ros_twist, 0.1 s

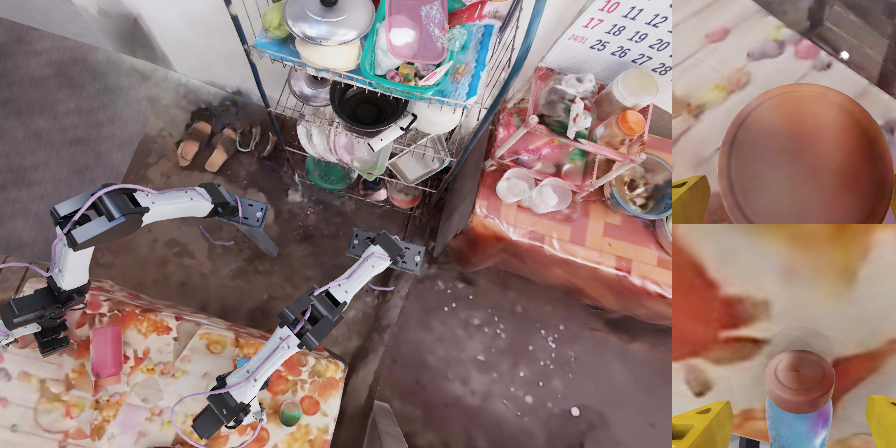R -419 43 -192, 6 14 -99, -60 80 8, 67. L -455 571 -131, -61 52 -60, 65 76 1, 94. Camera -212 -145 868, 23 7 -97, 27 -96 0

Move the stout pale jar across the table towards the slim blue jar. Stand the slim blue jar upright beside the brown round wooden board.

right_twist: {linear: {x: 0.014, y: -0.015, z: -0.019}, angular: {x: -0.01, y: -0.05, z: 0.00}}
right_gripper: {position: 0.066}
left_twist: {linear: {x: -0.016, y: 0.008, z: -0.036}, angular: {x: -0.04, y: -0.01, z: 0.03}}
left_gripper: {position: 0.094}
